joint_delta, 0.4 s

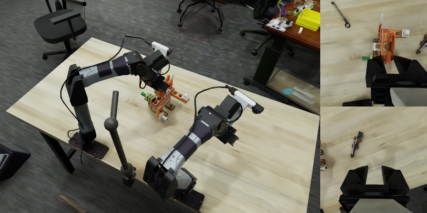R joints -17 57 68 -72 1 2, 222 -321 216, 48 -17 -86, -34 -94 -1, 45. L joints -38 93 93 -63 -14 -25, 342 38 208, 50 -8 -86, -17 -99 -1, 39. Camera -382 -345 1064, 56 29 -78, 47 -88 0

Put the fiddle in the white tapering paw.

R500500500500500500501 L500500500502500503495
